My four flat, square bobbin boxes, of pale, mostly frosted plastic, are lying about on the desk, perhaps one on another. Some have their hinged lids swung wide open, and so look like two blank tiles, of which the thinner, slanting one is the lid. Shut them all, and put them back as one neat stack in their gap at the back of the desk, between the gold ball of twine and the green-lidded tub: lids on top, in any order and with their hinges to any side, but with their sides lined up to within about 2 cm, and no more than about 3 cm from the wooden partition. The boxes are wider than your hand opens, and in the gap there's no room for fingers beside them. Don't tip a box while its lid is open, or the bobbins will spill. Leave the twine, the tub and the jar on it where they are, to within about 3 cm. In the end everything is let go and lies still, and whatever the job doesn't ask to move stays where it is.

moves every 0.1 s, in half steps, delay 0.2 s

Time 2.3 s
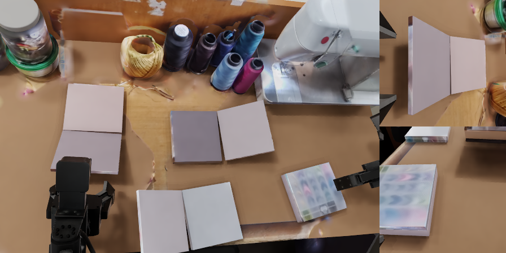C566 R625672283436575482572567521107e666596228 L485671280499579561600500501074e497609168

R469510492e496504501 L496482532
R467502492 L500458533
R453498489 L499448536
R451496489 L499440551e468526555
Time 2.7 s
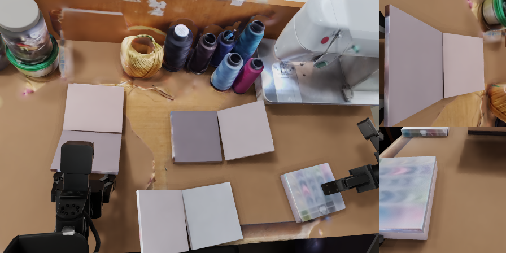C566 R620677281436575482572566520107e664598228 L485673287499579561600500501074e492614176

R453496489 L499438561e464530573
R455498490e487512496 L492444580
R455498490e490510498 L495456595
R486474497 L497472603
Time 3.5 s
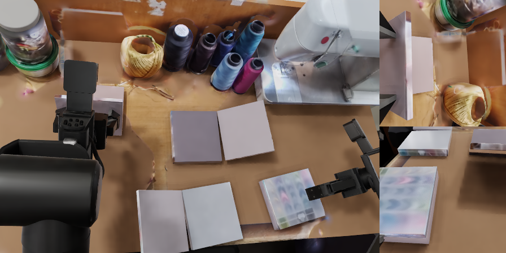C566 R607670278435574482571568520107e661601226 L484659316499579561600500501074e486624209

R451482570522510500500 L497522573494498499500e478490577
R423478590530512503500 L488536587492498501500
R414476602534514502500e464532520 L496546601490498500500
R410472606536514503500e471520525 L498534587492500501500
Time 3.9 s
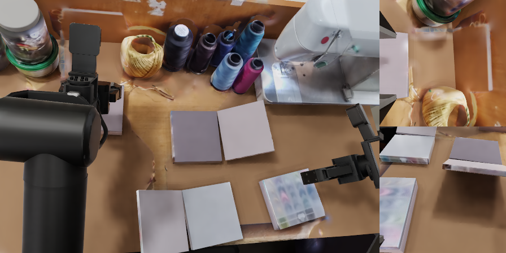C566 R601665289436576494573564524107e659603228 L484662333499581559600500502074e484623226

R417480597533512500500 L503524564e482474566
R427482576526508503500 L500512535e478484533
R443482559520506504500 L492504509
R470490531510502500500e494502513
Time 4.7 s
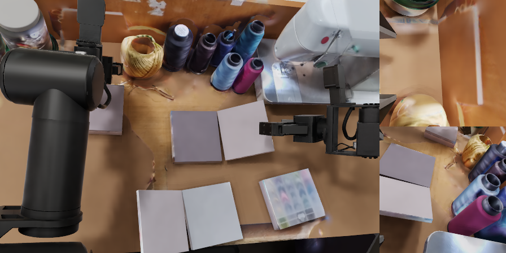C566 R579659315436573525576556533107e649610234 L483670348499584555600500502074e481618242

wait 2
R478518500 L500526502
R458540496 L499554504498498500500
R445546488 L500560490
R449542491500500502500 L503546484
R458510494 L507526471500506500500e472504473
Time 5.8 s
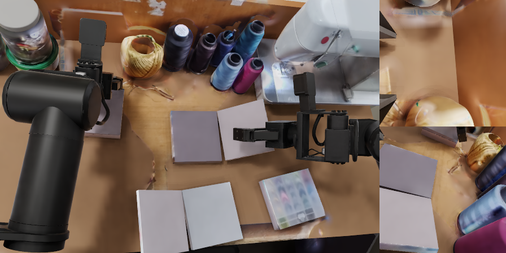C566 R566666313437573525577555533107e641615234 L484679343501584555600500498074e476619236

R443440500 L497506438
R421450496 L491506437498492500500
R411462496e463508524 L485506436498484500500
R399478488e467504524 L486506443498480500500
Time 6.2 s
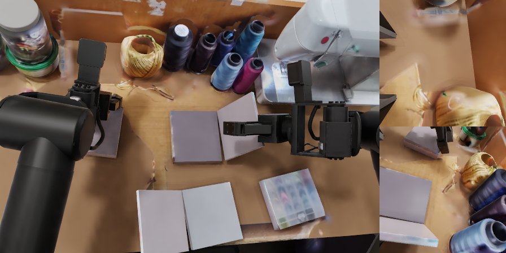C566 R556655312437573526577555533107e633618236 L484679332503583555600500494074e473620225

R399496488 L487506447498478500500
R411496488 L493474470498488498500e506502479
R427490489 L498446489e489498504
R462494495e499496518 L496442489502510502500
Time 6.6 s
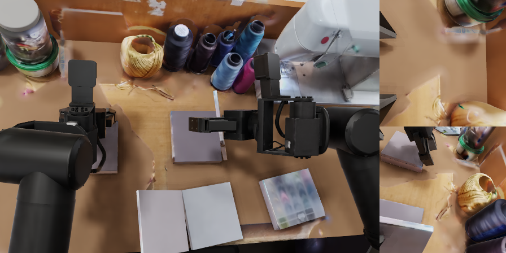C566 R537651311437573526577555533107e624620240 L482679322496584554600500507074e477622215

R486498497e523492518 L509458473502520502500
R504504503 L519482440498536502500
L528492422498550500500e384446442
L527498409498556502500e370424442
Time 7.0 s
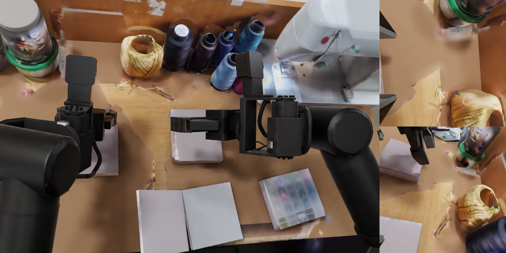C566 R530650310436572526576556533107e622619243 L483669317502584555600500497074e470619212

Re521492510 L528500403497560504500
Re524492513 L532500402497560504500
L532500402497558504500
L532500400498558502500
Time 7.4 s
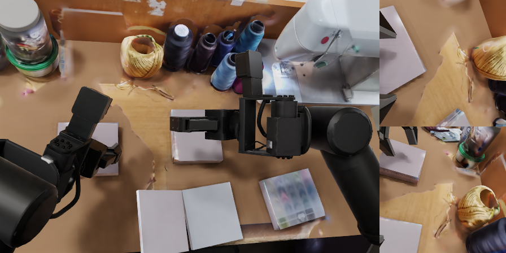C566 R530650310436572526576556533107e624619244 L490667300524584549590500457074e446605202

L530500400498560502500
L530502400495560503500
Re519492509 L530500400496558501500e461426513
Re519492509 L532498404498558502500
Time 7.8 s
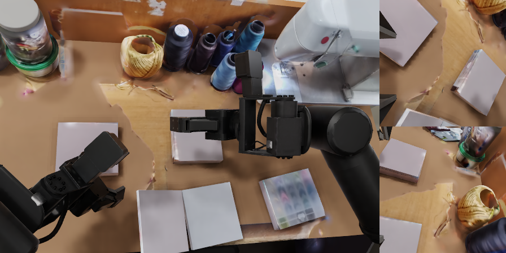C566 R530650310436572526576555533107e625618245 L497666281542584535564501423074e431585201

L530498404498556502500
L524498423496544499500
L517500442496532501500
L507500471500516502500
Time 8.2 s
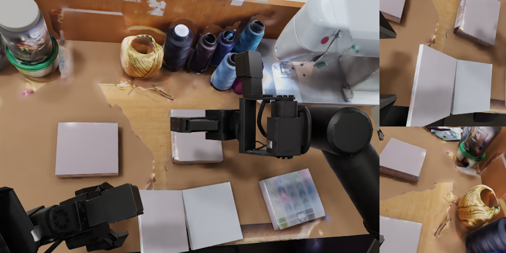C566 R530650310436573526576555533107e626618246 L503664263551584515527501404074e424572204

L503498492
hold
hold
hold
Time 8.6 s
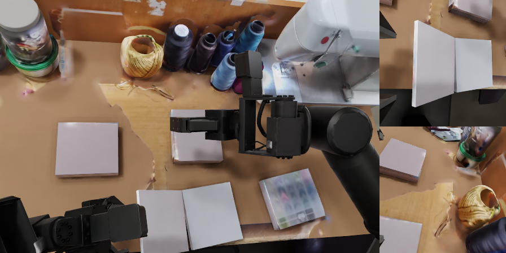C566 R530650310436573526576555533107e627617246 L505664258552585509517500402074e424571205

R528506489496498501500 L516526503
R557510478492496501500 L533548506
R593520470488498498500 L546552504
R606520462484496499500 L543548508
R617524460484494497500 L537512507
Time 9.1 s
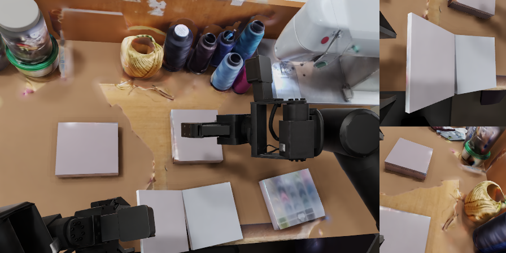C566 R537651307435573521575558533107e633616244 L509671258552585509517500401074e428580202

R619522463484494497500 L531478506
R617522462484496497500 L535454510
R617524462484496497500e565458469 L539446507
R619524459482494497500 L553440510
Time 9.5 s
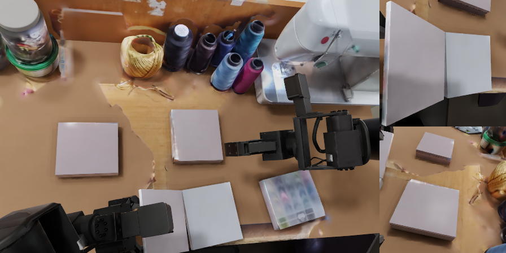C566 R560655298434575509573561529107e650609238 L516671259551585509517500402074e433590201

R619524461482496497500 L565442512
R619524463484496497500 L587452516
R619524459484496497500 L598464518
R615522460482496497500e556428494 L609478518
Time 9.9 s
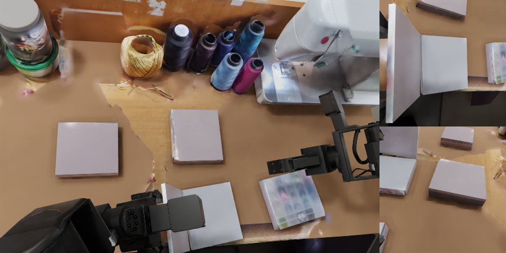C566 R583659289434575496572565526107e662599233 L527661261551586509518500402074e439597205

R613522460482494497500e553424501 L609490518
R592522466487494496500 L597500514e591558559
R566516473491498496500 L587504514500502502500e588546551
R533508486 L591524513496496509500
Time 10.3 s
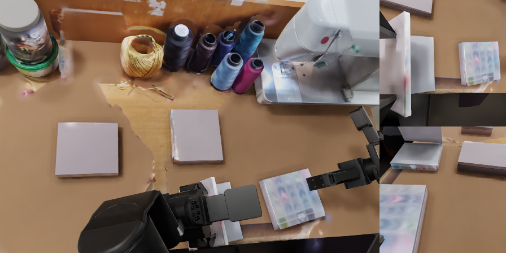C566 R605662281434574485571567522107e672586232 L547657265552585510518500402074e455612218

R513504496 L603538517496494513500
Re508482510 L613548516497494516500
Re508480512 L616552521497490516500
R505504497 L599546504494492513500
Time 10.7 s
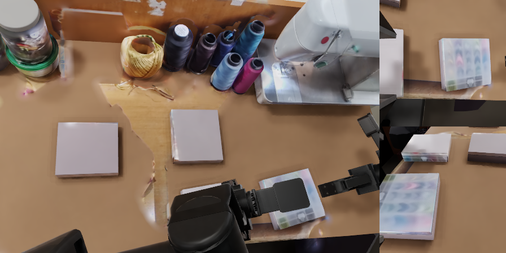C566 R611664279435574483571567520107e674582232 L567663269545589510522500402074e478621228

L573536503494494511500
L535520500497498508500
L508506499
hold
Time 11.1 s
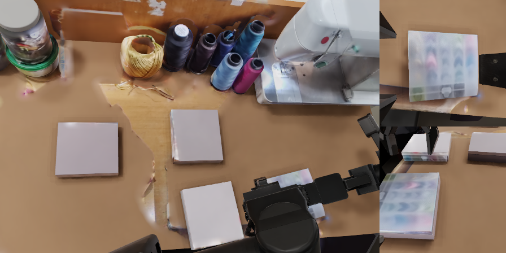C566 R611664279435574482572567520107e675581232 L584671272537592510526500404074e503623229

hold
hold
hold
hold
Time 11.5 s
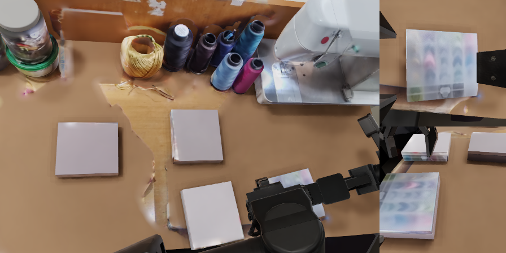C566 R611664279435574482572567520107e675581233 L585671272536593510526500404074e504623228

R500532500 L502534500
R498566500 L504566501
R491560496498500502490 L505566497
R490542498498500502490 L510548500
R493520503500500502481 L511520504
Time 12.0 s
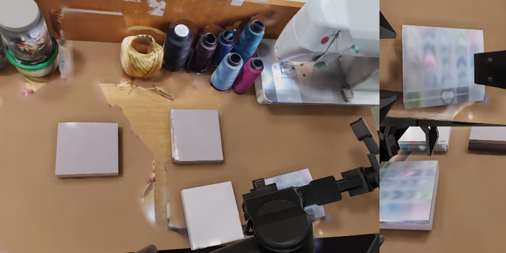C566 R611672279436575482572566520106e673584233 L586679272536593510526500403074e505623225

R494506499500500502487 L505504507
R496500501500500500480 L505498505
R494500499500500500486 L504500503
R490498498500500502481 L506498503
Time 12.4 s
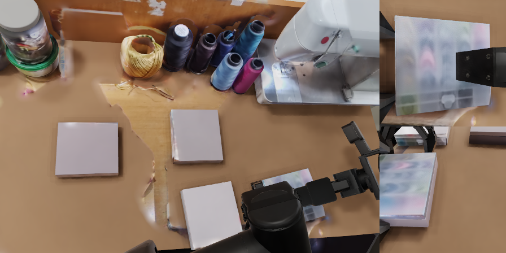C566 R611676279436574482572567520085e671587234 L587684272536593509527499404074e505623227

R487496496499500504486 L508496503
R479482494499500506490 L501482504
R469468492499500508495 L497468504
R441456499499500506500 L471454513503504494500
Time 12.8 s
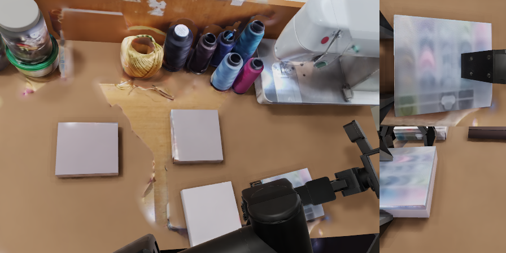C566 R612677280438576483574565520068e671587234 L586684272534594509527499404074e504623229

R413450507499502506500 L443448522503506494500
R388448514501502508500e477532516 L417450530505504497500
R381452515499502508500e471534523 L411452531505506497500e410488516
R374462514499502508500 L403460529503506496500
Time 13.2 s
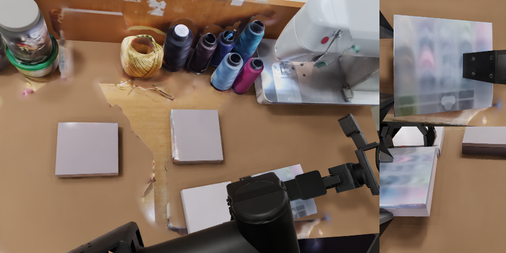C566 R602670281438577484574564518067e669590234 L576677274535593508526499403074e494622232

R371468515501502508500 L401468531505506497500
R369474515501502508500 L401476531503506496500
R370478513499502508500 L399480528503506496500
R370482513499502508500 L399486528503506496500
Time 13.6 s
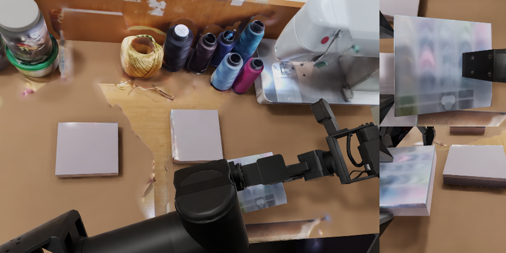C566 R580664286437577487575564515067e661598239 L554671279535593507523499403074e473618233

R370486513499502508500 L400490526503506496500
R368488511499502508500 L398494526502506498500
R368488511499502508500 L398496524500506498500
R368490511499502508500 L398498524500506498500e442460461
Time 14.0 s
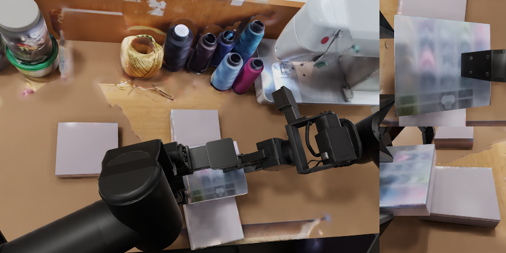C566 R557664291437577489576564513067e648607245 L531670285536593507519500402074e455611228

R368490511499502508500 L398500524502506498500e448460462
R368490511499502508500 L398504522501506496500
R368490511499502508500 L398504524501506496500
R368488512499502508500 L398502524500506498500
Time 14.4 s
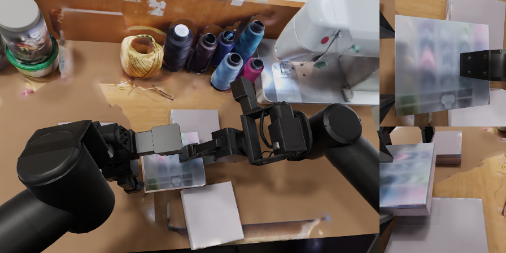C566 R534665295436576492576565510067e631614251 L507671290536593505515500401074e442601222

R368486511499502506500 L398500522500506498500
R370482511499502506500 L400498523500506498500
R370480511499502506500 L400496523500506498500
R391480509501500508500e432474540 L421494518501506496500
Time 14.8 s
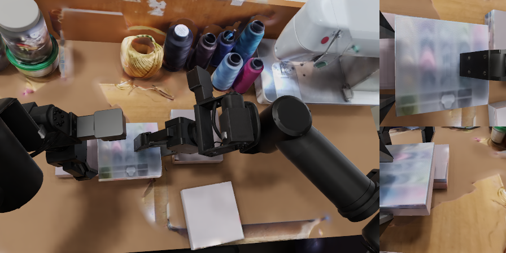C566 R511666299436576494576565507067e613615257 L484672296536593504512500401074e434592219

R413478507501500508500e452472540 L443494514
R451482501 L480494509e502504498
R472482495 L504496503e505508497
R485488493 L516498499
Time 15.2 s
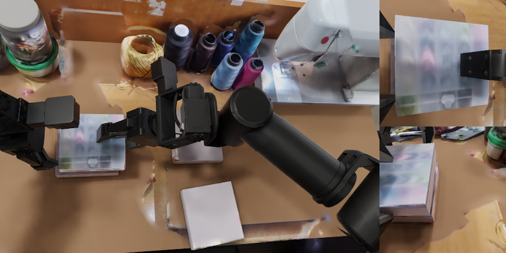C566 R494665302435575495575566506067e601612263 L467671299536593503510500400074e431587220

R485488491 L516498499
R485486491 L516498499
R485486493 L516498499
R485486493 L516498499
R485486493 L516498499
R485486493 L516498499
R485486493 L516498499
R485486493 L516498499
R485486493 L516498499
R485486493 L516498499
R480500488 L511512496501504496500
R474514485499502504500 L505526495501506496500
R476514486 L507528493
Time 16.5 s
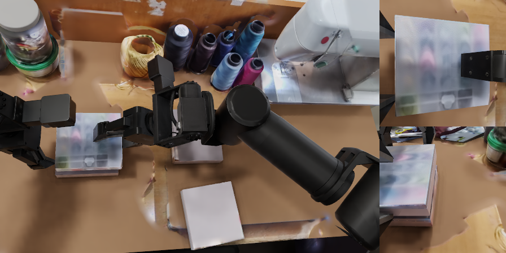C566 R493665302435575495575566506067e600611264 L466671299536593503510500400074e431588219

R482510489e499490514 L513522496
R494502497e510488522 L506510499500500498500
R508500501502498500500 L500502500500500498500
R514482501500500498540 L492482499
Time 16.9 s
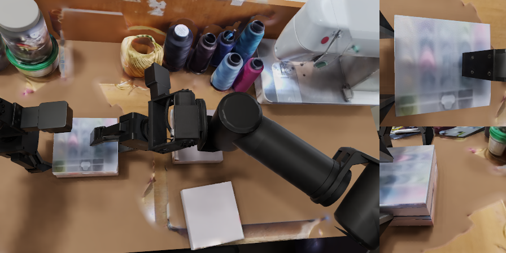C566 R491669301434575496575566504067e599611264 L464676298536593502509499400074e432589220

R518462501500500500540 L482464497
R521448498502500502530e541496509 L491448496
R528448491500498502511e547494511 L506444491500500502500
R549472474 L538460479499498504500
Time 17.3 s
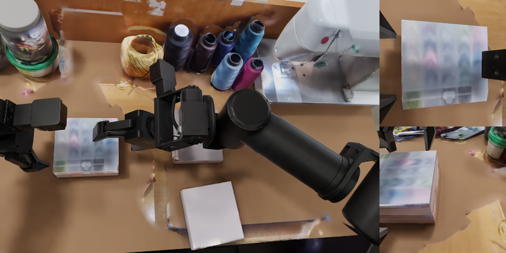C566 R495665301434575496575566504100e604610265 L463672298537593502509499400074e430587219

R568494464502494500500 L563478467
R595508446500494500500 L594488450500500502500
R609504438500494502500 L608488444499496504500
R616508434500492502500 L621492439499498504500e521542484
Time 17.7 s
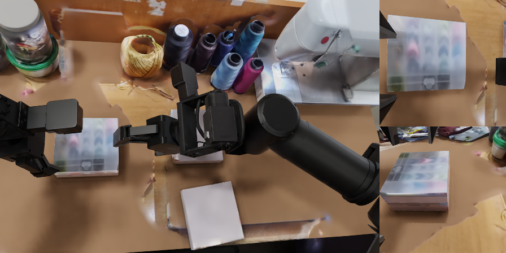C566 R506660296434575494575566507106e618611263 L472665293534594503511499401074e428583216

R611506435500492502500 L623494439499498504500e534560490
R613506435500494500500 L625500437500498502500
R613506435500494500500 L623504439500498502500
R613506435500492502500 L623508439498498502500
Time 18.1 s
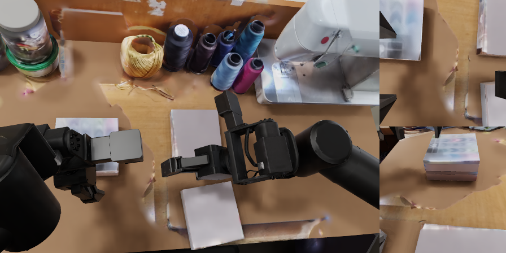C566 R530662283434575491574567510106e640608253 L494664282529596504515500401074e433591215

R611506439500492502500e586452440 L625512439498498502500
R588504453e562460450 L621520441498500502500
R562502462498498500500 L617528438498500502500
R530500479 L588528453e577552514
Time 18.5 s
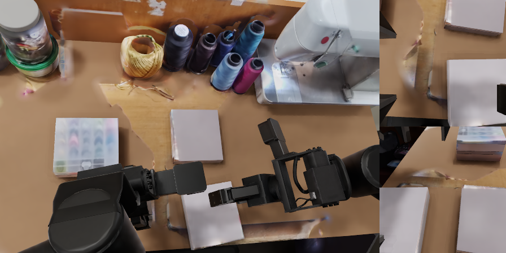C566 R552663271434574488573567514106e659600243 L517666271526597505519500402074e445605219

R509500494 L566524463500500502500e563540499
R498496500 L532516479
L512506488
hold
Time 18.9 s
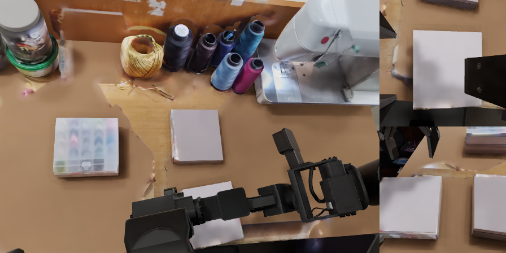C566 R559664267434574486573567514106e664596239 L534671263524597506521501402074e458614223

hold
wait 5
R498534500 L504532501
R498568500 L504564503
R499566496498498498491 L507564497
